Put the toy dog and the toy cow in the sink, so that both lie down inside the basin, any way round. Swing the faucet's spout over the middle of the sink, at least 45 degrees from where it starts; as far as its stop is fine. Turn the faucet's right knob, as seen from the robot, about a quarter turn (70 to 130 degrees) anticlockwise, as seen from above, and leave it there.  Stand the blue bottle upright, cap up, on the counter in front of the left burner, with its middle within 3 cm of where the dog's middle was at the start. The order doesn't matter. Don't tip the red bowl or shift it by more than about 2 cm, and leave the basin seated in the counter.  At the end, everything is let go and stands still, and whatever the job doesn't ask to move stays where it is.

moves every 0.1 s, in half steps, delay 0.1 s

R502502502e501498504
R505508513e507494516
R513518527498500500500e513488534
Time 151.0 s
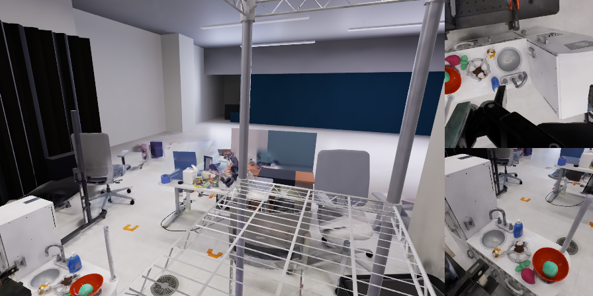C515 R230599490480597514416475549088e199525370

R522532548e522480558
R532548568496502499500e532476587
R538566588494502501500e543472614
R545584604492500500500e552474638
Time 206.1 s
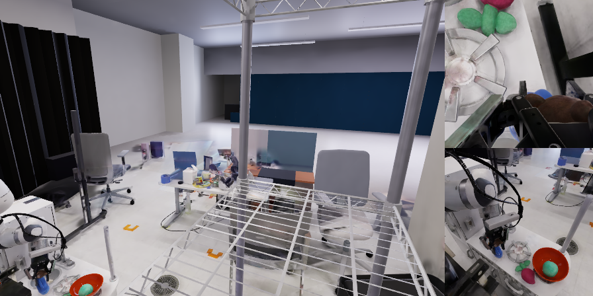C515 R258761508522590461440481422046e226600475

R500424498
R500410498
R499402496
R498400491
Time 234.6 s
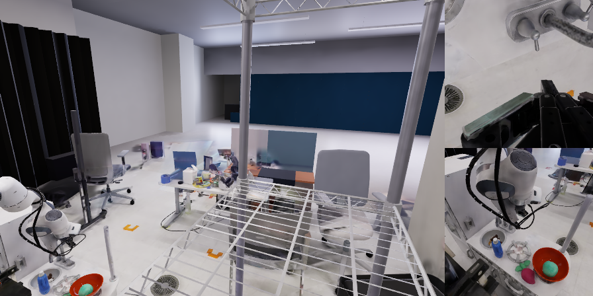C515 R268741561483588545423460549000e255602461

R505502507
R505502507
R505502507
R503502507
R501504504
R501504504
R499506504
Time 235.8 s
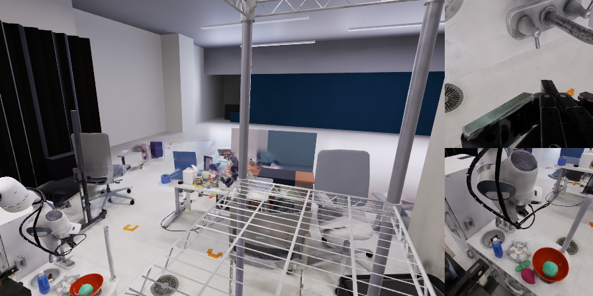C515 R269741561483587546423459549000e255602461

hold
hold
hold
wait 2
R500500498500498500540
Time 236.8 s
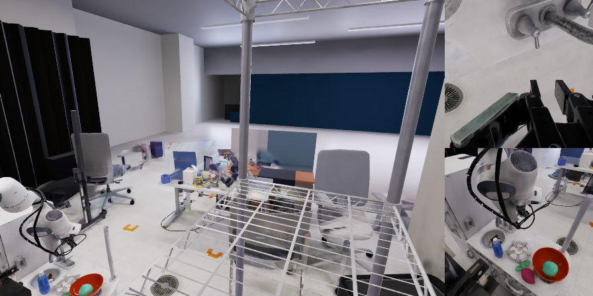C515 R269741561483587546423459549033e254603462

R500500498500498500540
R500500498500498500540
R500500498500498500535
R500500498500498500525
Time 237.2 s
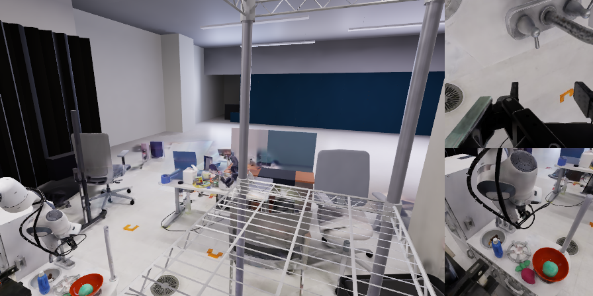C515 R269741561483587546423459549072e254603462

R500500498500500500516
R500500500500500500506
hold
hold
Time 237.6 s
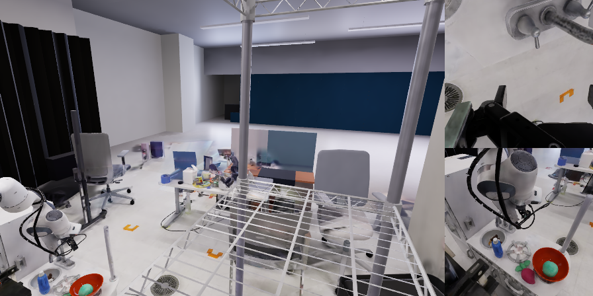C515 R269741561483587546423460549087e254603462

hold
hold
hold
hold
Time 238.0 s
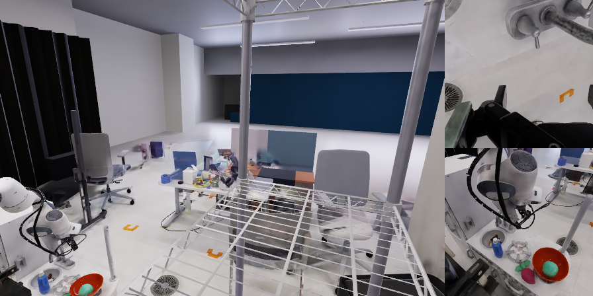C515 R269741561483587546423460549087e254603462

hold
hold
hold
hold
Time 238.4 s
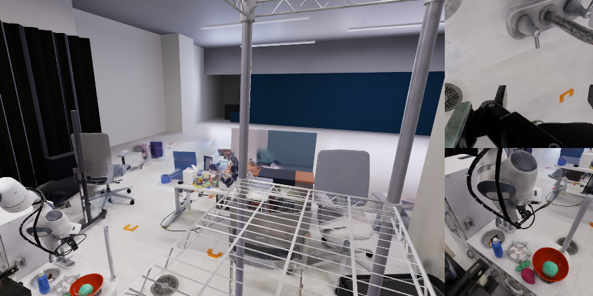C515 R269741561483587546423460549087e254603462

hold
hold
hold
hold
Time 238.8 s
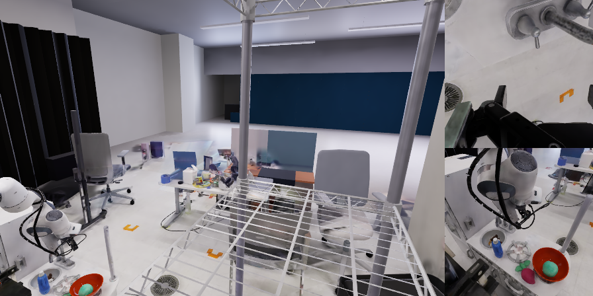C515 R269741561483587546423460549087e254603462

hold
hold
hold
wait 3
R498500500
done
